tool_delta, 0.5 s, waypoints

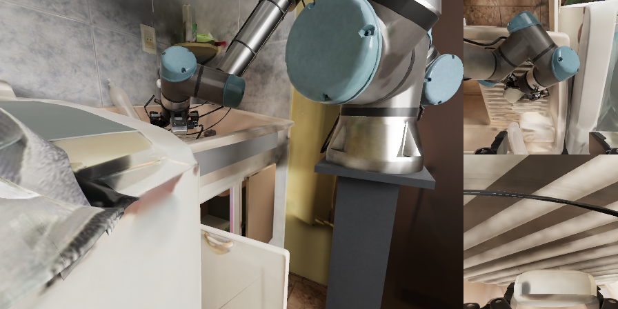R -193 74 752, -26 54 80, -95 1 -32, 73. L -92 -304 556, -38 89 24, -53 0 -85, 88. Camera 660, 0 20 98, 100 0 0

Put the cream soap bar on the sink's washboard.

R503500502501500500514
